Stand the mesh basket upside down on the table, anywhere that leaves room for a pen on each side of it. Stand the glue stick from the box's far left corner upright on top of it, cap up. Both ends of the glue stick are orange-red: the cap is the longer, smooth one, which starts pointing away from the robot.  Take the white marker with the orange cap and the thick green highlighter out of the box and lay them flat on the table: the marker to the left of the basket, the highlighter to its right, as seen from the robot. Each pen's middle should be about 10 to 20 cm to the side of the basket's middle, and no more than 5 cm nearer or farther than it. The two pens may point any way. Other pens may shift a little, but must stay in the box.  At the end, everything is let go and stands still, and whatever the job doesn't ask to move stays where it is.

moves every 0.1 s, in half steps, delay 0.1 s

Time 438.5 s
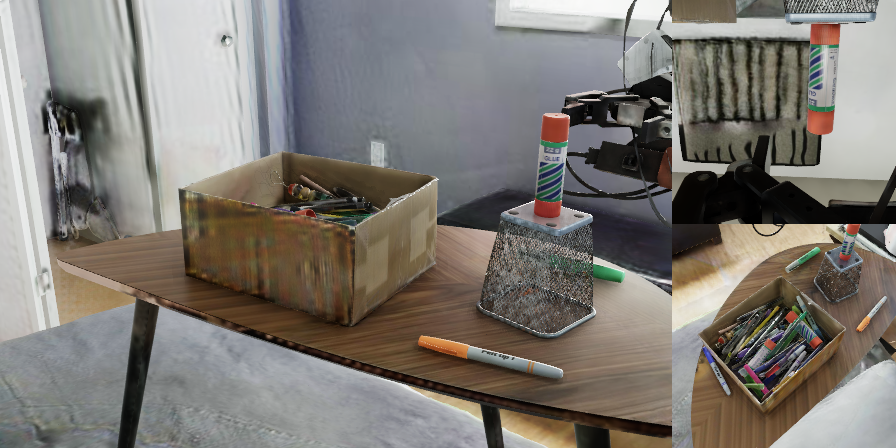C521 R570553453427500432568499427087e640478412

R500504500
R500506500
R498506499
R498506499
R498504499
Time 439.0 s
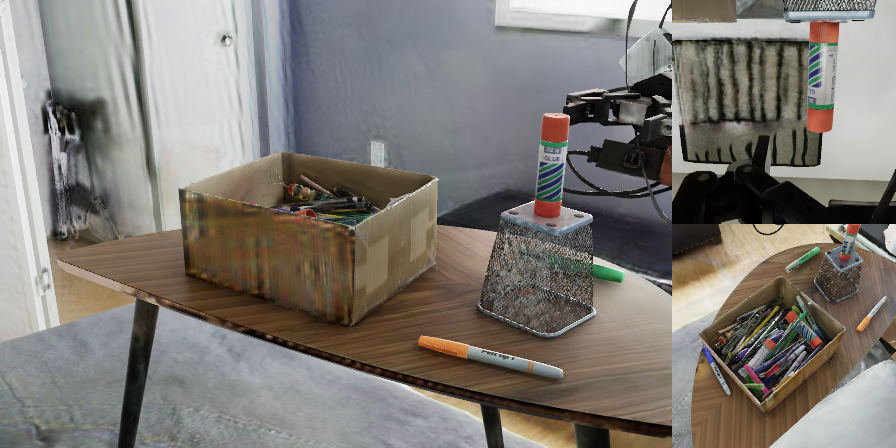C521 R571552453427500432568499427087e640478412

R497504500
R499504502
R498502503
R498502503
R498502503
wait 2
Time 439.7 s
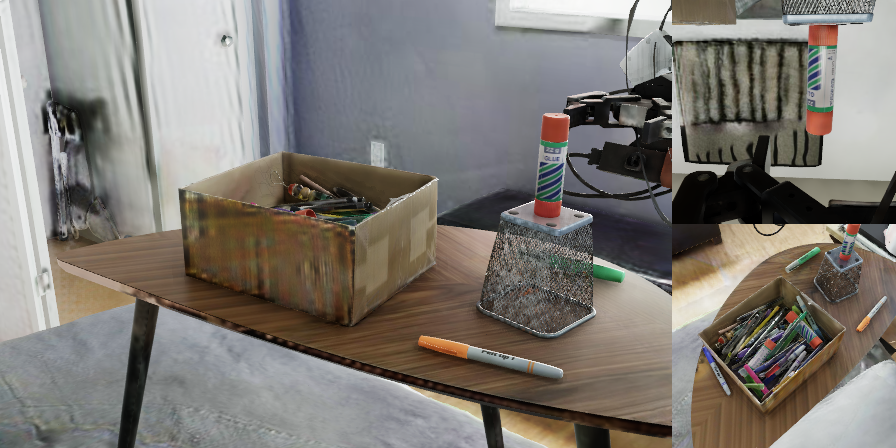C521 R571553453426500432568499426087e640478412

hold
hold
hold
hold
hold
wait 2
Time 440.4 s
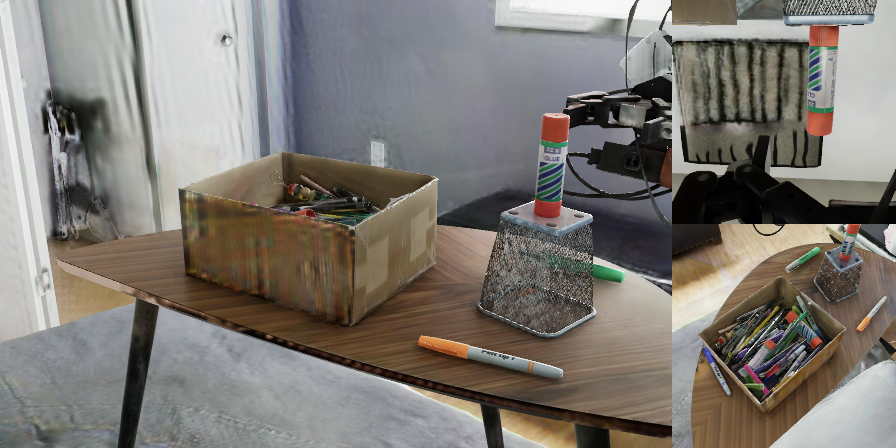C521 R571553453426500432568499426087e640478412

done
